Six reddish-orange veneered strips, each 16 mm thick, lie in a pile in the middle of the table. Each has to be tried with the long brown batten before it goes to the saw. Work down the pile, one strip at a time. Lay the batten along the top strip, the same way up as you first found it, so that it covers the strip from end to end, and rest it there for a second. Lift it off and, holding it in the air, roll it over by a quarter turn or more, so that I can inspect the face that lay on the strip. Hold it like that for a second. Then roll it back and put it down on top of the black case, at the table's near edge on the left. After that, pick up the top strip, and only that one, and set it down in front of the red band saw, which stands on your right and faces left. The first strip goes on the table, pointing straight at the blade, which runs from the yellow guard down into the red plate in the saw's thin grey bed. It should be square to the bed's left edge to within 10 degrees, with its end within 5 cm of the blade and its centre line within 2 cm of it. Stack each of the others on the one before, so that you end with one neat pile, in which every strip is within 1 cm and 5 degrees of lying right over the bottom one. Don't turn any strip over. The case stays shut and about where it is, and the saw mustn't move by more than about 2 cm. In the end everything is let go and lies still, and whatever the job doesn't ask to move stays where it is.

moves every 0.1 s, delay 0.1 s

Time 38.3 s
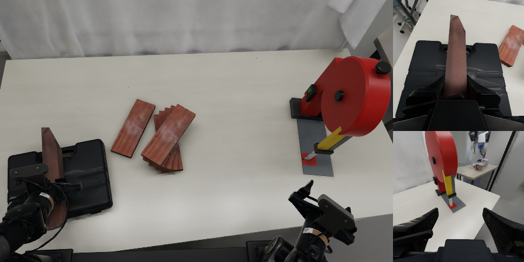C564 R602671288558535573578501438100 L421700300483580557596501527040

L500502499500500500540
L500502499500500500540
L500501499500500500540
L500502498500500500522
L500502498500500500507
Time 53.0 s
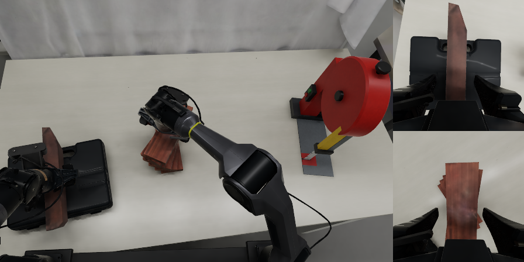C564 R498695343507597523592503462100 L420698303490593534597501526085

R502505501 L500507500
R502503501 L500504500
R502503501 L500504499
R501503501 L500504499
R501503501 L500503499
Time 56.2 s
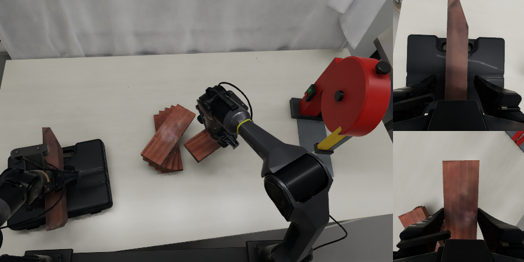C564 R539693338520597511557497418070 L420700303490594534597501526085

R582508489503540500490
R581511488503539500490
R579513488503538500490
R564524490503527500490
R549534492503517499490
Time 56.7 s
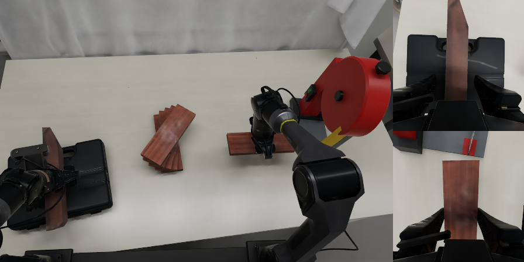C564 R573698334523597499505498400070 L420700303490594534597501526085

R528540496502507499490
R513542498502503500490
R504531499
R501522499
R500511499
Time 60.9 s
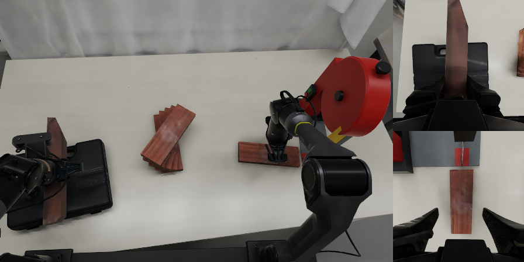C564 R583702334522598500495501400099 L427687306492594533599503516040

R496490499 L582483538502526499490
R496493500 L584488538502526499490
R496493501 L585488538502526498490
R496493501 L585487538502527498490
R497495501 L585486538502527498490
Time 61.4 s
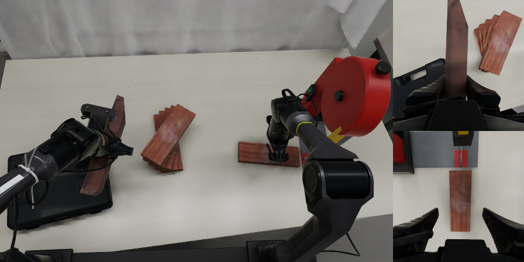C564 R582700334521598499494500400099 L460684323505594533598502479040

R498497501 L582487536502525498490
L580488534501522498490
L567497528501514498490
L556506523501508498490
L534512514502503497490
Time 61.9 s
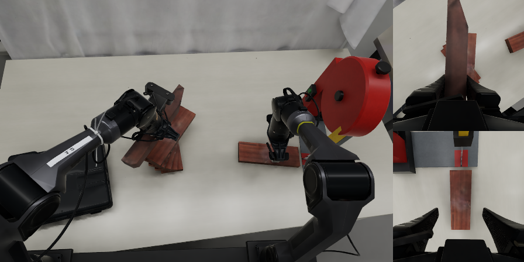C564 R582699334521598499494501400099 L491686339514595529587502451040

L519515508502501497490
L510508506502499497490
L507502506503499496490
L505500503503499497490
L504501502502500497490
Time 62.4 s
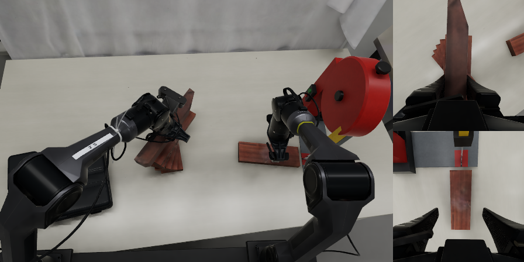C564 R582699334521598499494501400099 L497693341515595528586501449040

L503500501
L502500500
hold
hold
hold
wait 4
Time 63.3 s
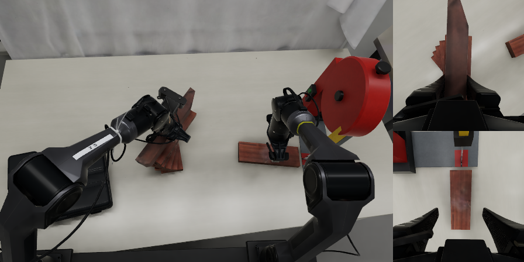C564 R582699334521598499495501400099 L497694342516594530586501449040

hold
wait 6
L500492500
L500484500
L500463500
L499442501
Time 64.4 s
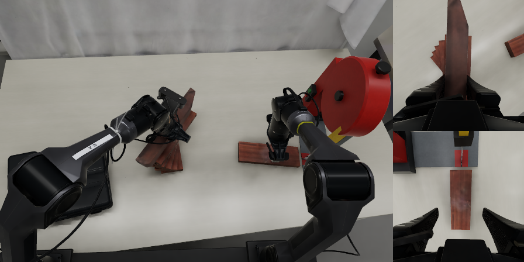C564 R582699334521598499495501400099 L497693341517594529586500449040

L499428509503492495490
L498422516506485490490
L497437518505475485490
L495454517502469483490
L493467516499466482490
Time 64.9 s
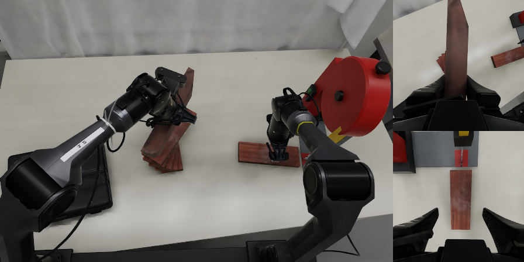C564 R582699334521598499495501400099 L499674345520592533593492465040

L494472515498466482490
L496471516499466480490
L497469517501466479490
L496465522503467477490
L495464526505468476490
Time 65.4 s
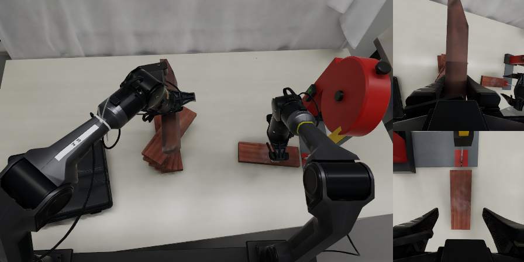C564 R582699334521598499495501400099 L498670349523590538595471512040

L491464532508471474490
L488464536512473472490
L483463537516476471490
L481461537519478470490
L477456533523482469490
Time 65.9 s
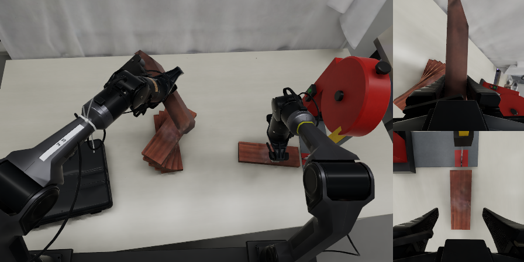C564 R582699334521598499495501400099 L494666359532576556568440542040

L474451530525484469490
L470446522528488469490
L468441515529490469490
L465438503531493469490
L464435494531495468490
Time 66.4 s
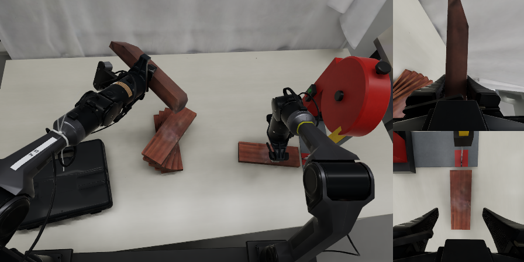C564 R582699334521598499495501400099 L482658367540543581530410533040

L465436484530497471490
L468438478529499474490
L473444476526500479490
L478449476523501482490
L485456481518501487490
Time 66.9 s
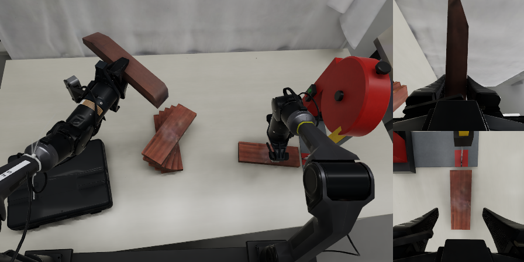C564 R582699334521598499495501400099 L468645360541502591495400505040

L490462485515502491490
L495468491512502495490
L498473494509501497490
L500475496508501498490
L500476497508501499490
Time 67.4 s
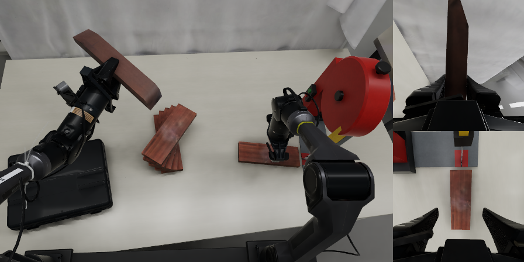C564 R582699334521598499495501400099 L465640357541491591487401496040

L500476497508501499490
L500476497508501499490
L500479497506501499490
L500484499505501499490
L500490500
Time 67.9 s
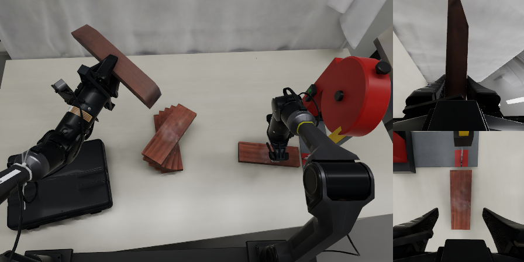C564 R582699334521598499495501400099 L465636356541486590486401491040

L500496500
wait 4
L497504501498498503490
L494508502497497506490
L484521503492493512490
L474533504487490517490
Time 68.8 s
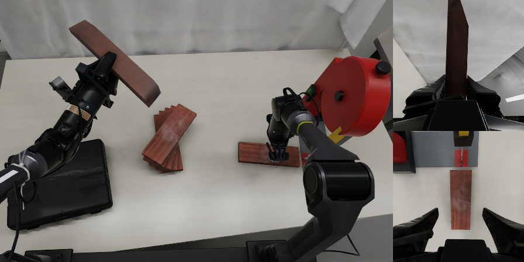C564 R582699334521598499495501400099 L464634356541486590488401490040

L462549500479488521490
L454561495472486522490
L450567486469487523490
L449568478468488524490
R494497500 L451566467467491524490
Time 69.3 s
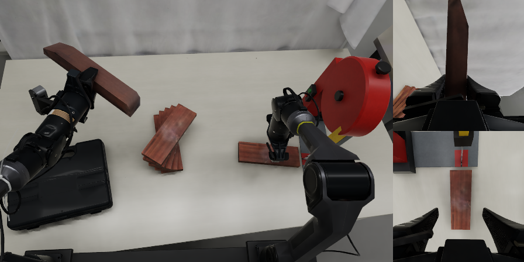C564 R582699334521598499495501400099 L448651353525523594514403519040

R488495501 L453564459466494524490
R471487503501494500500 L457561449466498524490
R457480505502489500500 L459559443466502524490
R441474507503480500500 L465553438467508525490
R432471508504473499500 L471549436468512524490
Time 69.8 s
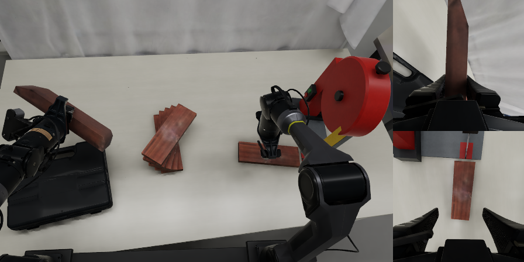C564 R571695335521598503505502400099 L429671335505565576540429558040

R426473508505469499500 L479541441471518523490
R425475509505466499500 L484536446475522523490
R425479509506465500500 L489530456479527523490
R425482510506465500500 L493527462482529522490
R425489510505465499500 L494525467484530521490
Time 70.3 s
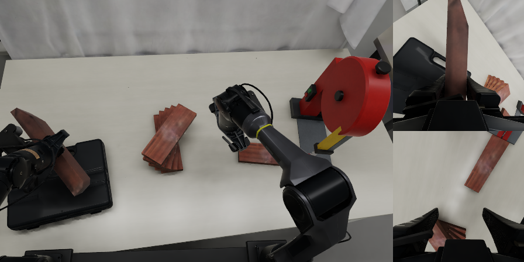C564 R538684338514597520548511413099 L423683316499585552573465559040

R425495511505466499500 L493525469485530520490
R432500510504470499500 L494528470485526518490
R438502510503473500500 L494530470485522516490
R450503508502481500500 L496533474487514513490
R458504507501487500500 L498535478489509510490
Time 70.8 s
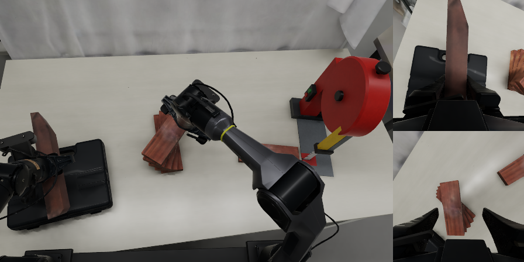C564 R509680341502595530580517443099 L420689308494591542594492532040

R471505505500493500500 L499532483491505507490
R480506502499497499500 L499527488493502504490
R491506500 L500522490494500502490
R497506500 L500520490494500501490
R500505500 L499517489493500501490
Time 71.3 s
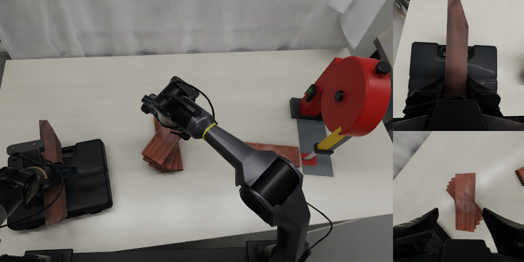C564 R498680342498595531585518450099 L420696306490592539596499526040

R500505501 L499515488493500501490
R500505501 L499513488493500501490
R500505501 L498513488493500501490
R500504500 L498513488493500502490
R500502500 L499513488493500501490
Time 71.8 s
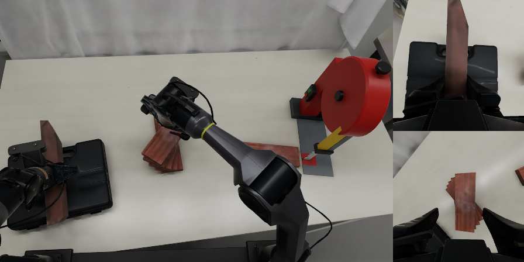C564 R498681342499595531585517450099 L420697306491592539596499526040

L498510489494500501490
L499506492496500501490
L499504495
L500503496
L500502496
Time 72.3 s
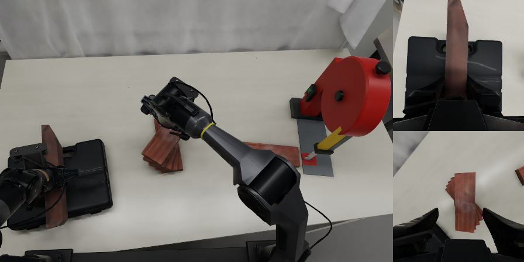C564 R498682342499595531585517450099 L420699304490593535596500526040

L499502497
L499502498
L499501498
L499501498
hold
R501506501499500499500 L500501499499500500540
R502513501497500499500 L500501499499500500540
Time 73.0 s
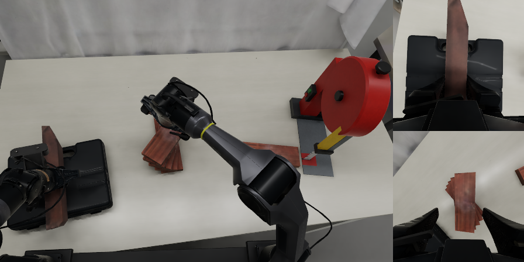C564 R498682342499595531585517450099 L420700303490593534596501526045

R504528501493499498500 L500501500500500500535
R504540502490499497500 L500501500500500500515
R505544502489499496500
R505541502490500495500
R504527502494500496500
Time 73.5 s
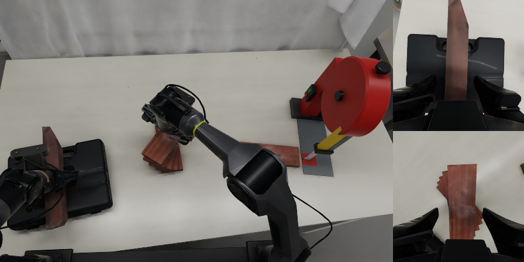C564 R498695342504598520586507449099 L420700303490594534596501526084

R503517502496500497500
R503507502
R503502502
R503500502
R503500502
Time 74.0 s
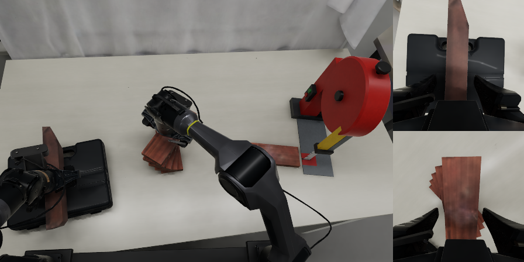C564 R498701342507598516586502449099 L420700303490594534596501526084

R503500502
R503500502
R503500501
hold
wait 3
R500500500500500500460
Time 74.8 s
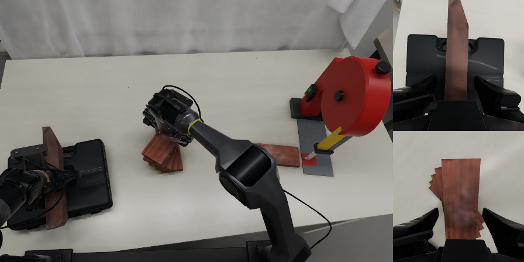C564 R499701342507599516586502449099 L420700303490594534596501526084

R500500500500500500460
R500500500500500500466
R500500500500500500481
R500500500500500500481
R500500500500500500481
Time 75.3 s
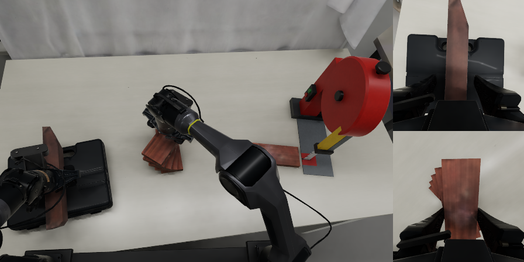C564 R499701342507599516586502449070 L420700303490594534596501526084

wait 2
R501493500501500501490
R501486500502500502490
R515474498503504503490
R529462496505507504490
R553470495503519502490
R570484493500529500490
R581499492499536499490
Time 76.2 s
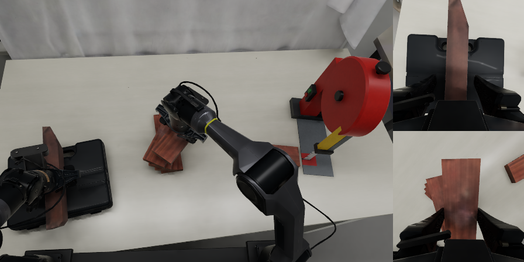C564 R511694340508599514580502439070 L420700303490594534596501526084

R584506491499538499490
R582506492502538500490
R582506493504538500490
R582506493505538500490
R583507493504537500490
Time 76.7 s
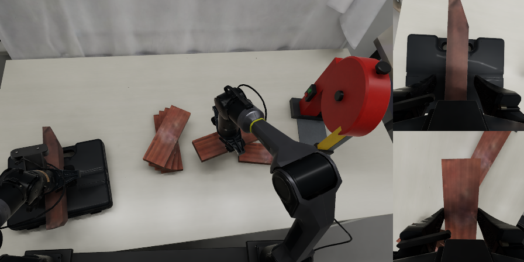C564 R547698336515599503536497407070 L420700303490594534596501526084

R580508493504533499490
R576510494504528499490
R561517495504518499490
R549523497504509499490
R529526500503502499490
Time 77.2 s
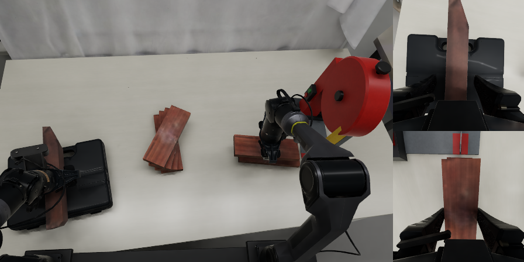C564 R578703333516599498495499400070 L420700303490594534596501526084

R515528502
R506522503
R503516503
R502510502
R502508501
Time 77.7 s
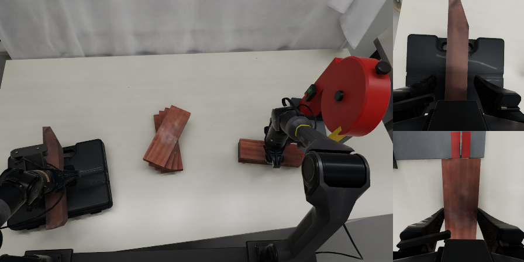C564 R583712333515599500494501400070 L420700303490594534596501526084

R502506501
R502505501
R502503501
R502503500
R501503500
R501503500
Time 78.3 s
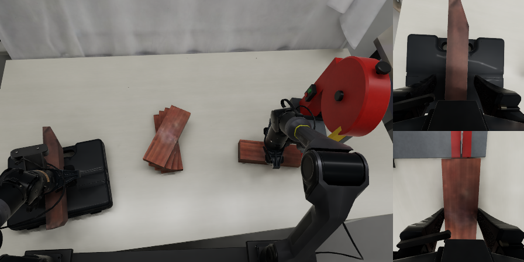C564 R583714333516599500495501400070 L420700303490594534596501526084

R501503500
R500502499
R500502499
hold
hold
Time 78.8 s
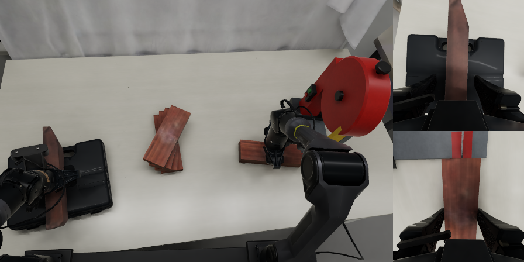C564 R584714333517599501495502400070 L420700303490594534596501526084

R499501500500500500530 L500500500500500500460
R499501500500500500530 L500500500500500500460
R500500500500500500522 L500500500500500500460
L500500500500500500470
R500498501 L500501500500500500481
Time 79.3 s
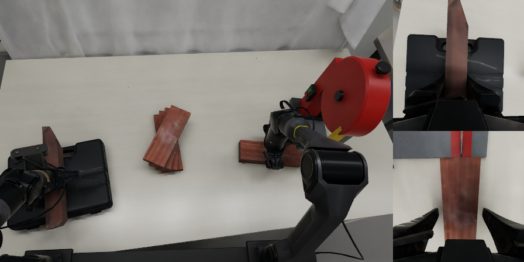C564 R583715333517599500495501400099 L420700303490594534596501526040

R500498501 L500500500500500500481
R500498501 L500500500500500500481
R500492501
R500486501
R499470502500500499500 L500493500
R498456502 L500485500
R496452502499500498500 L511470505500502500490
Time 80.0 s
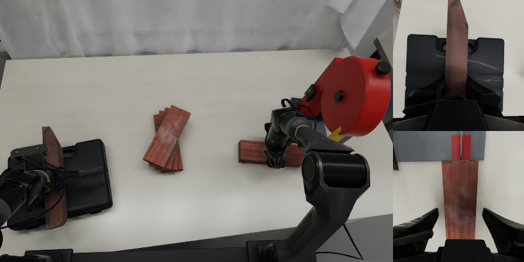C564 R584710333517598500494501400099 L420700303490594533596501526040

R494456501498500498500 L523455511501505500490
R493467499 L548458524503512499490
R494476499 L566467532503517498490
R496485499 L577479535502520498490
R497490500 L580487536501521499490
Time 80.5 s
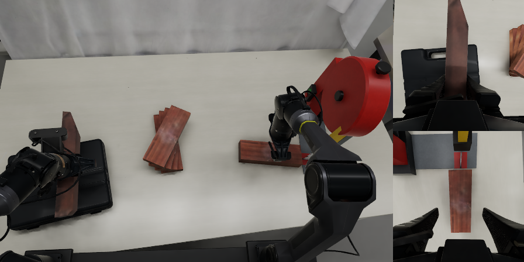C564 R583698334520598498494500400099 L435688311494594534599502511040

R497493501 L581489536501521499490
R497493501 L581489536501522499490
R497493501 L582489535501523499490
R497495501 L582488534501523499490
R498497500 L580489533501521498490
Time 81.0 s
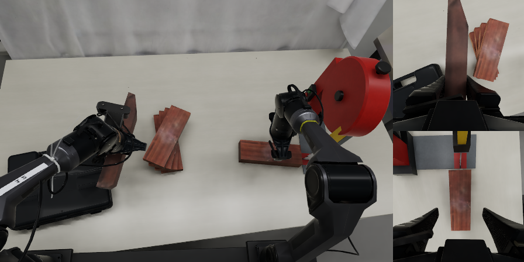C564 R583696334520598498493500400099 L468687328504594533598502481040

L576490531501518498490
L564499525501512498490
L552507520501507499490
L532513511501503499490
L517515505
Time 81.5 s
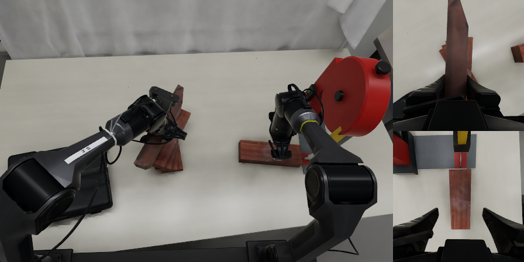C564 R582695334520598499494500400099 L494692340510595530592502462040

L508509503502500498490
L507502505503500497490
L505500503503501497490
L503501501
L502501500
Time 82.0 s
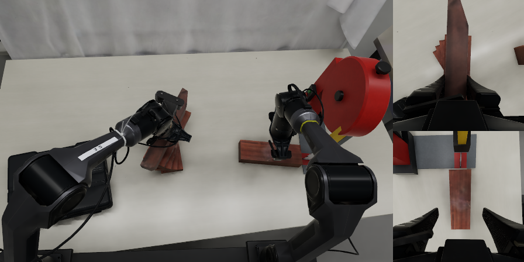C564 R582695334520598499494500400099 L496698342512594531592501462040

L501501499
hold
hold
hold
hold
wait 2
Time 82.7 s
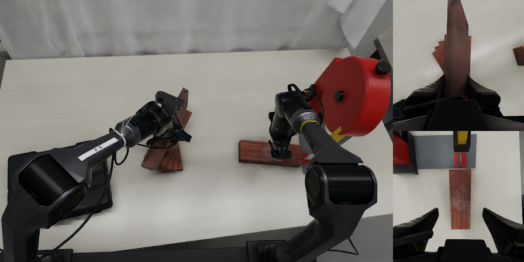C564 R582695334520598499494500400099 L497698342513594532592501462040

hold
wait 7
L500493499
L500486499
L500466500
L500445501
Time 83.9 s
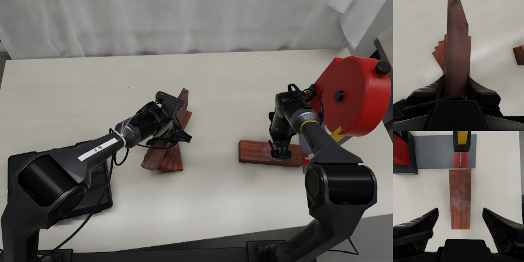C564 R582695334520598499494500400099 L497698341512594532592501461040

L501428509503493494490
L504417517507487487490
L503431520506478482490
L501449519504472480490
L498464518501467479490
